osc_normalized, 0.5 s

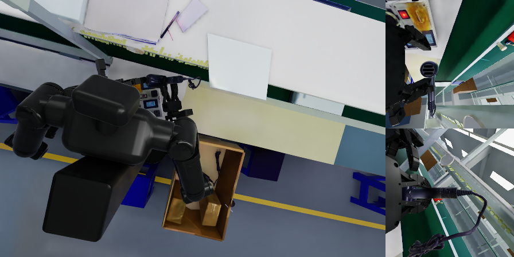R 218 -110 282, 92 39 -8, 27 -76 -59, 34. L 190 19 242, 45 -70 -55, 11 -56 82, 90. Camera 103 -179 1401, -8 -10 -99, 24 -97 8

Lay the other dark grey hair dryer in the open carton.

[-0.194, -0.409, 0.092, 0.040, 0.125, -0.165, 1.00, 0.024, 0.458, -0.040, 0.037, -0.017, 0.049, -0.72]
